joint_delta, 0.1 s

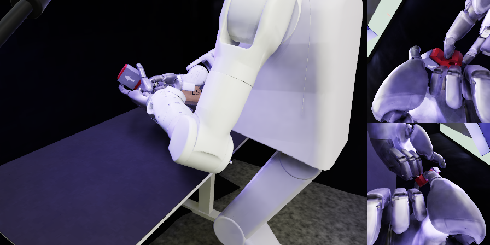R joints 78 -32 -17 88 7 -14 12, 478 81 211, 3 99 14, -67 -8 74, 27, tips -44 -80 197, -41 -113 197, -21 -78 100, -1 -80 94, 19 -82 88. L joints 14 -27 53 100 -16 -26 21, 506 106 250, 66 -46 60, 72 13 -68, 93, tips -46 52 201, -47 161 199, -12 79 104, 7 80 96, 27 83 87. Camera -261 777 498, 57 -72 -40, -78 -62 0

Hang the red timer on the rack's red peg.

R500500500500500500500489t500500500i500500500m500500500l500500500 L472481509508504520512502t500500500i500500500l500500500
